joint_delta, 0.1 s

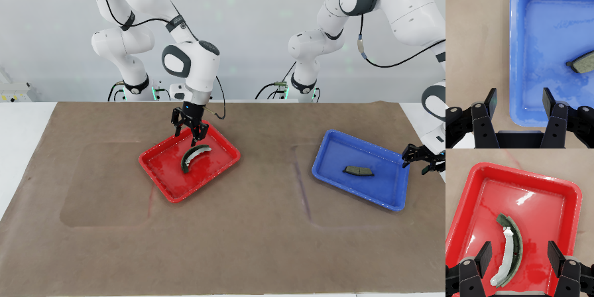R joints 13 -3 26 -132 -31 129 98, 446 -142 120, 33 -28 -90, -61 -79 1, 73. L joints 12 16 8 -106 -3 122 52, 565 673 101, -2 0 -100, -46 -89 1, 61. Camera 1044 -39 897, -58 4 -81, 3 100 2

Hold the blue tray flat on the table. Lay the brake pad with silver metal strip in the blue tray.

R507571508507423522613501 L511531496488484549538499
